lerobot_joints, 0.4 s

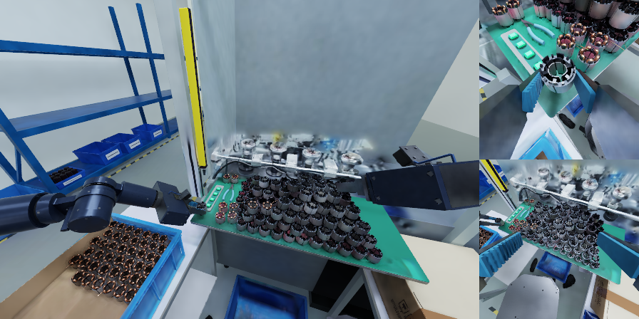R joints 99 77 125 119 136 -37 -127, 387 -248 536, 75 11 -65, 14 -99 0, 92. L joints -2 54 5 -106 -76 40 -20, 575 143 276, 40 -63 -67, -84 -54 1, 36. Torso joints 491. Base. Camera 143 0 738, 86 -1 -51, -1 -100 0
{"right_j1.pos": 99.2, "right_j2.pos": 77.0, "right_j3.pos": 125.0, "right_j4.pos": 119.2, "right_j5.pos": 136.2, "right_j6.pos": -37.2, "right_j7.pos": -126.8, "right_grip.pos": 100, "left_j1.pos": -1.7, "left_j2.pos": 54.5, "left_j3.pos": 4.5, "left_j4.pos": -105.8, "left_j5.pos": -75.8, "left_j6.pos": 39.8, "left_j7.pos": -20.4, "left_grip.pos": 39, "t1.pos": 491.0, "forward.pos": 0.0, "left.pos": 0.0, "turn_left.pos": 0.0}

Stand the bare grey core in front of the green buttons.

{"right_j1.pos": 99.2, "right_j2.pos": 77.0, "right_j3.pos": 125.0, "right_j4.pos": 119.2, "right_j5.pos": 136.2, "right_j6.pos": -37.2, "right_j7.pos": -126.8, "right_grip.pos": 99, "left_j1.pos": -0.2, "left_j2.pos": 52.8, "left_j3.pos": 4.1, "left_j4.pos": -106.7, "left_j5.pos": -75.0, "left_j6.pos": 39.7, "left_j7.pos": -19.6, "left_grip.pos": 0, "t1.pos": 491.0, "forward.pos": 0.0, "left.pos": 0.0, "turn_left.pos": 0.1}
